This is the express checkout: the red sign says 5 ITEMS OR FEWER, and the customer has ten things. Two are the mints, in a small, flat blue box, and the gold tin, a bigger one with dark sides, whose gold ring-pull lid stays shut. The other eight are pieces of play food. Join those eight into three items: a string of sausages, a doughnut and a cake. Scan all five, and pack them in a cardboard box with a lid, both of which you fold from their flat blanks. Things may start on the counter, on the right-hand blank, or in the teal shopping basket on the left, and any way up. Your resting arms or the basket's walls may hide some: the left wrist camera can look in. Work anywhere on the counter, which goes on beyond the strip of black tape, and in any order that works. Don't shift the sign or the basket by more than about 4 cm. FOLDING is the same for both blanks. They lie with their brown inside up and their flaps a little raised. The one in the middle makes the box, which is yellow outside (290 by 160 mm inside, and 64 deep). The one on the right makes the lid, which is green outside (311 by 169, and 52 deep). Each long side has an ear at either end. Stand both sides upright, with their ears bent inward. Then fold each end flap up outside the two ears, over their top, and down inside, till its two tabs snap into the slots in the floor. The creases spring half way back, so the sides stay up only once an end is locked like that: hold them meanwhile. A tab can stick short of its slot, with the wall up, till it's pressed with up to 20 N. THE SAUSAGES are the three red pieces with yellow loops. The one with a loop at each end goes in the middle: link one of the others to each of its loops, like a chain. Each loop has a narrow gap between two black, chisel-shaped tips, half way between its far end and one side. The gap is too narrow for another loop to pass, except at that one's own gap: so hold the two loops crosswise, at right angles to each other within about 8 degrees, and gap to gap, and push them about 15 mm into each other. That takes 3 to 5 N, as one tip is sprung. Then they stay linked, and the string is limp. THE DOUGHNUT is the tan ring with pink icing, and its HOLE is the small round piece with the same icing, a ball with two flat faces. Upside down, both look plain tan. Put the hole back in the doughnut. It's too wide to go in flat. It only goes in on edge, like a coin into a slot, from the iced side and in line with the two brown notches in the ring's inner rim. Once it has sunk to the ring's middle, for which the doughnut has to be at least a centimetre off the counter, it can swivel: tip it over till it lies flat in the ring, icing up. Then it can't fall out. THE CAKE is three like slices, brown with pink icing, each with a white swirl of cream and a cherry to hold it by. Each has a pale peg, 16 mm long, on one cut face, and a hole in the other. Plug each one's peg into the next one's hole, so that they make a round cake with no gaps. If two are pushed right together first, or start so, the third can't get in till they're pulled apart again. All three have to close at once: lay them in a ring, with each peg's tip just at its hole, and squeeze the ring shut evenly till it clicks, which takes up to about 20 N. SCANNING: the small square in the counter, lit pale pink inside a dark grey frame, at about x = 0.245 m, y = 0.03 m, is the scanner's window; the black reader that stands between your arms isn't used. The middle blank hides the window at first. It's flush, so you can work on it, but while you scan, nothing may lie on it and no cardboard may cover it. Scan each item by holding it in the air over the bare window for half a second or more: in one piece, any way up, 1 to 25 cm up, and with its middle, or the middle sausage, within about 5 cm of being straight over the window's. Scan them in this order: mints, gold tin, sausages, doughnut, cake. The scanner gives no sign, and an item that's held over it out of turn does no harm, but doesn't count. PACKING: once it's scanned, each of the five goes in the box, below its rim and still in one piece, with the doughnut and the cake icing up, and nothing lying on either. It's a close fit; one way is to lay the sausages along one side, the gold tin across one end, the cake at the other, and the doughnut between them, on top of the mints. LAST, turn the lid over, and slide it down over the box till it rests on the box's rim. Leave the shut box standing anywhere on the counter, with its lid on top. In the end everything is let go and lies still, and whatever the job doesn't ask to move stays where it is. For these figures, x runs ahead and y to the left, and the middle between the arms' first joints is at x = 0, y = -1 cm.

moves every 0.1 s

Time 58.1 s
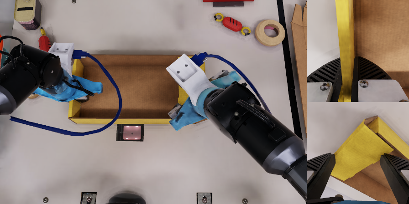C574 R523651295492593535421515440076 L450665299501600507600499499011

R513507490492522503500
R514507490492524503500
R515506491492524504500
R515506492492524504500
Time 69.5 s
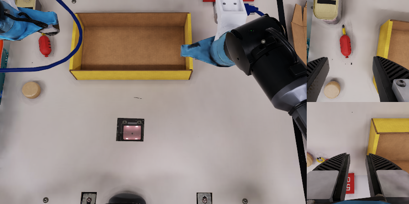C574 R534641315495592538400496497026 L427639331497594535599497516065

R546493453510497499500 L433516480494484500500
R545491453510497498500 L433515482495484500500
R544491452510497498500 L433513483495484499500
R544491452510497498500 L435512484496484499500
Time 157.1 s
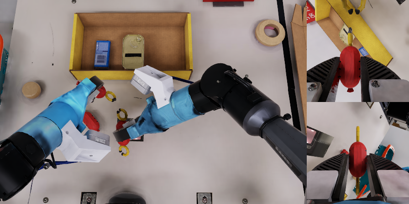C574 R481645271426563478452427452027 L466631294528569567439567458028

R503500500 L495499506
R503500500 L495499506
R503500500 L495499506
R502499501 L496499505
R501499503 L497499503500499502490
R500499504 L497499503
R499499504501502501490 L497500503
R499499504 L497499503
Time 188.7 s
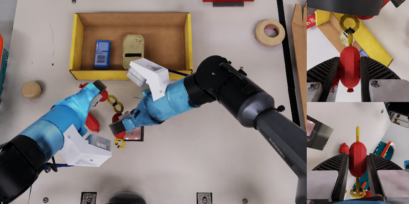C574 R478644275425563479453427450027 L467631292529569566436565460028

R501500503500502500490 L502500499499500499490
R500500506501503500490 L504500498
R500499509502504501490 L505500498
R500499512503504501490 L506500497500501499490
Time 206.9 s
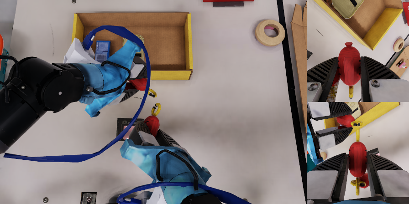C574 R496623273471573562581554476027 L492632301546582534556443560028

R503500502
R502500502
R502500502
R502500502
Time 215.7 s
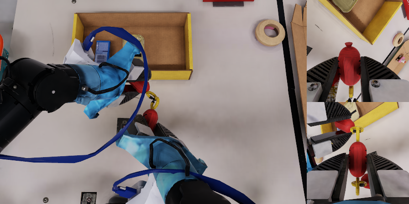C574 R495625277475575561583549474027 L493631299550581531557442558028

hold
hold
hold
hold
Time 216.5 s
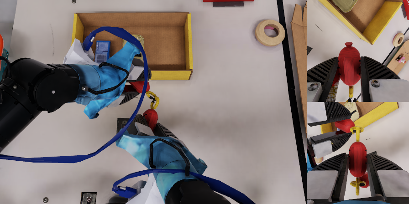C574 R495625276475575561583549474027 L493631299550581531557442558028

hold
hold
L500499500501499500490
R499500500
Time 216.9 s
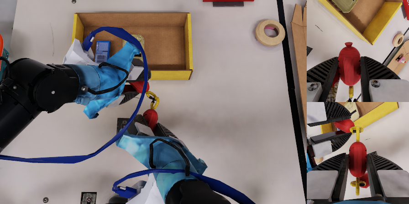C574 R495625276475575561583549474027 L492631300550581532557442558028

R499500500500500499490
L501499499
R500501500 L502499498
L502499498
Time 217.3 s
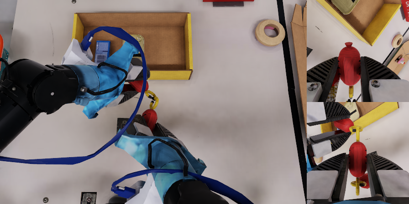C574 R495625276475575561583549474027 L492630300550580533556441558028

R500501501 L502499498
L502499498
L502499498
L501499498
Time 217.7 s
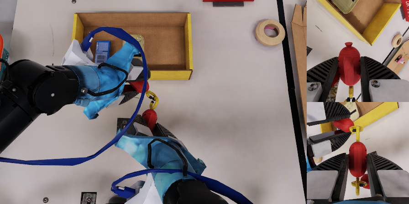C574 R495625276476575561584548474027 L492630299550580533556441558028

R499501501
L501500498
R500501501500501499490 L502499497500501499490
R500501501 L502498496
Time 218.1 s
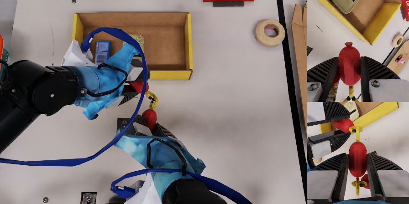C574 R494626277476575561584548474027 L492630299550580533556441558028

R501502502 L503498496
R502502502 L504498495499502499490
R502503502 L505497493
R502504503500501499490 L505496492
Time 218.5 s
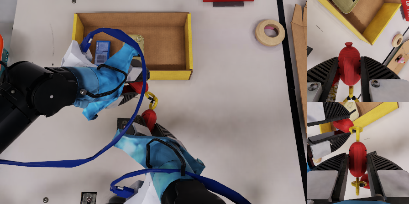C574 R494626276476575561584548474027 L492630299550580533556441558028

R503504503 L506496491498502499490
R503505503500501498490 L506496489498503499490
R503506503 L506495488498503499490
R504506504 L507495487497503499490
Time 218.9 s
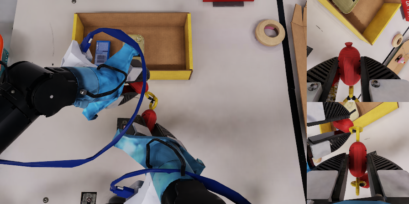C574 R494626276476575561584548474027 L492630299550580533556441558028

R504506504 L507495487497503499490
R504506504 L507495487497503499490
R503505504 L506495490498503499490
R501504504 L505496493499502499490
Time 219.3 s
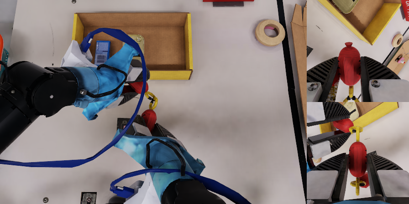C574 R494626276476575561584548474027 L492630299549580533556441558028

R500502504500501499490 L504496497500501499490
R499501504 L503497499501501499490
R500501503 L503497498
R501501503 L504497497
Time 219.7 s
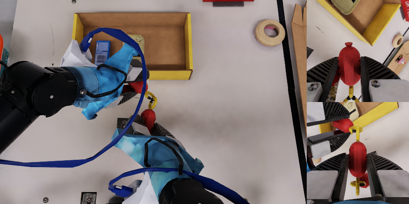C574 R494626277477576561584547473027 L492630299549580534557441557028

R501501503 L504497497
R501501503 L504497497
R501501503 L504497497
R501501503 L504497497
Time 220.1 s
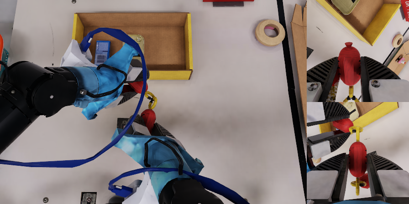C574 R494626277477576561584547473027 L492630299549580534557441557028

R501501503 L504497497
R501501503 L503497497
R500501502 L503498496
L503498496
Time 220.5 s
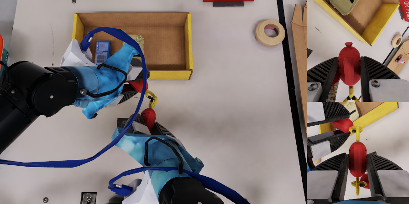C574 R494626277477576561584547473027 L492630300549580534557440557028

L503498496
L503498496
L503498496
L503498496
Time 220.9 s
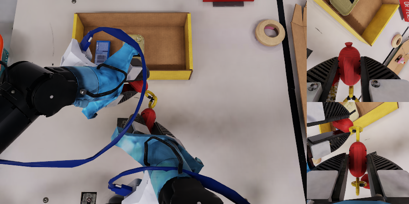C574 R494626277477576561584547473027 L492630300549580534557440557028

L503498495
L503498496
L503498496
L503498496
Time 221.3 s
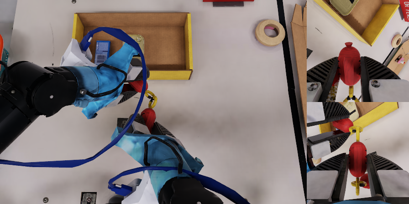C574 R494626277477576561584547473027 L492630300549580534557440557028

L503498496
L503498496
L503498496
L502499496
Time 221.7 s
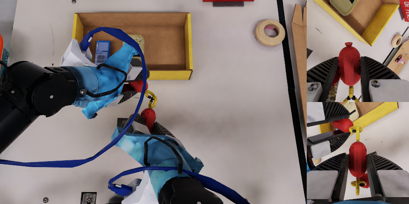C574 R494626277477576561584547473027 L492630300549580534557440557028

L502499496
L502499496
L502499496
L502499496
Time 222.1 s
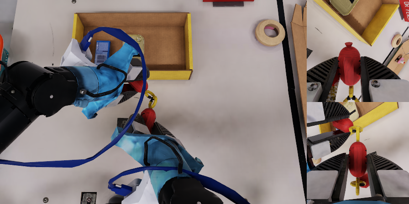C574 R494626277477576561584547473027 L492630300549580534557440557028

L502499496
L502499496
L502499496
L502499496
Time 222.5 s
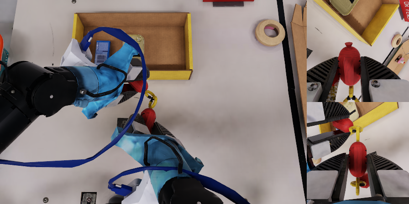C574 R494626277477576561584547473027 L492630300549580534557440557028

L502499496
L502499496
L502499496
L502499496
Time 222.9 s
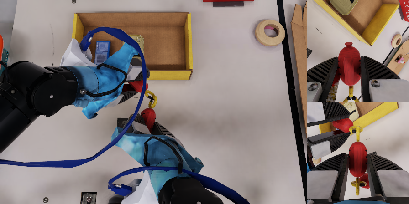C574 R494626277477576561584547473027 L492630300549580534557440557028

L502499496
L502499496
L502499496
L502499496
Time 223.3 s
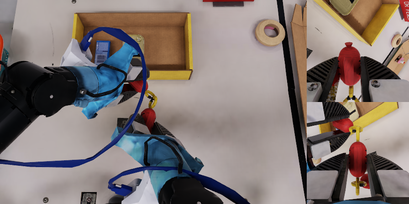C574 R494626277477576561584547473027 L492630300549580534557440557028

L502499496
L502499496
L502499496
L502499496
L502499496
L502499496
L502499496
L502499496
L502499497
L502499496
L502499496
L502499496
L502499496
L502499496
L502499496
L502499496
L502499497
L502499497
L502499496
L502499496
L502499496
L502499497
L502499497
L502499496
L502499496
L502499496
L502499496
L502499496
L502499497
L502499497
L502499496
L502499496
L502499497
L502499497
L502499497
L502499496
L501499497
L502499497
L502499496
L502499496
L502499497
R502498498500499502490 L501502499498500500490
R503495495499498503490 L501505502497499500490
R503494493500497503490 L500507504497499500490
R503494491500496503490 L499508507498498501490
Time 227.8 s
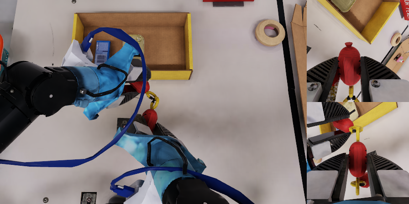C574 R495625276476576561584548473027 L493630299551579533556440558028

R502494490501496503490 L497511510498498502490
R501493489501496504490 L495513513498498503490
R500492489501497504490 L494514514498497503490
R499492490501497504490 L492514516500497504490
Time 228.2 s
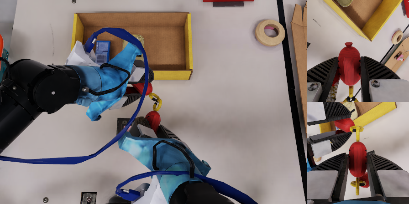C574 R496625275475576560584548475027 L494630298552580530555442560028

R498492492501497504490 L491513516501497504490
R499493494500498504490 L490512516501497504490
R498493494500498504490 L490512516501497504490
R498493494501498503490 L490512516501497504490
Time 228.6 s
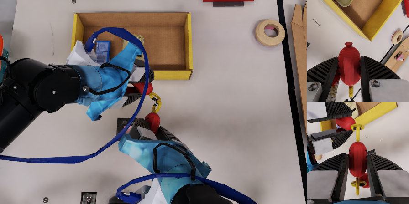C574 R496624275474575560584549475027 L494630298552580530555442560028

R498494494500498503490 L490513516501497504490
R498494494500498503490 L490513516501497504490
R498494496500499503490 L491509513502498503490
R497495497 L491506511502498503490
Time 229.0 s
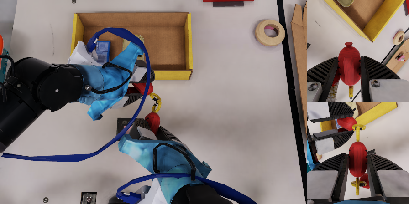C574 R496624275474575560584549475027 L495631298551581529556443560028

R497496498 L491505511502498503490
R497496498 L492504510503498503490
R496496497 L491505511503498503490
R496496496 L491504511502498502490
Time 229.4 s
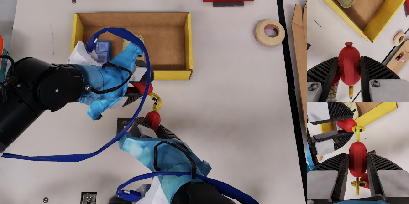C574 R496624275474575561584549475027 L494631299551581530556443560028

R496497496 L492504510502498502490
R496497496 L492504511502498502490
R497497495 L492504510502498502490
R497497495 L492504510502498502490
R497497495 L492504511502498502490
R497497495 L492504511502498502490
R497497495 L492504510502498502490
R497497495 L491504511502498502490
R497497496 L492504511502498502490
R498497496 L492504510502498502490
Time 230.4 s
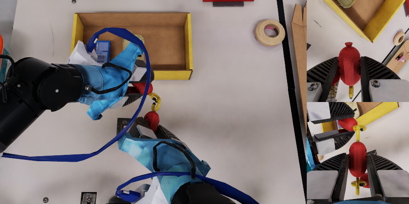C574 R496624275473575560583550476027 L494631299551581530556443560028

R499497497 L492504510502498502490
R500497498 L492504511502498502490
R500497498 L492504511502498502490
R500497498 L492504510502498502490
R500497498 L492504510502498502490
R500497498 L492504510502498502490
R499497497 L492504511502498502490
R499497497 L492504511502498502490
R500497498 L493504509502498502490
R500498498 L493504509502498502490
R500498498 L493504509502498502490
R500497498 L493504509502498502490
R500497498 L493504509502498502490
R500497498 L494504508
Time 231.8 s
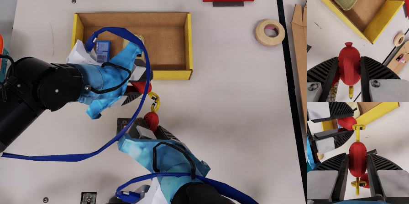C574 R495624275473575560583550476027 L494631299550581530556443560028

R500497498 L495503507
R500497498 L496503507
R500497498 L496503505
R500498499 L497503504
